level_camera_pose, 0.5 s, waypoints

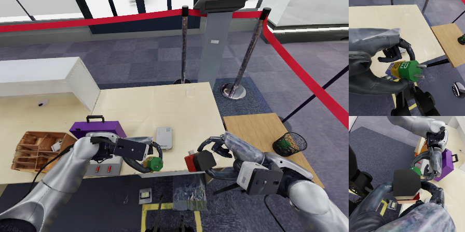R 66 336 99, -86 49 -13, -29 -27 92, 42, tips 73 93 130, 61 146 131, 38 110 68, 21 117 74, -1 120 70. L -82 446 121, 54 58 -61, -60 -24 -76, 42, tips 54 -93 137, 44 -152 138, 17 -116 74, -1 -125 83, -22 -128 77. Camera 638, -3 82 58, 100 3 0
R517584275414549487471473592042t500500500i500500500m500500500r500500500l500500500 L479612280554558439440476424042t500500500i500500500m500500500r500500500l500500500

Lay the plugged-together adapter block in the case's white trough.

R502576274417548471452467582028 L480607279556547432434476429029
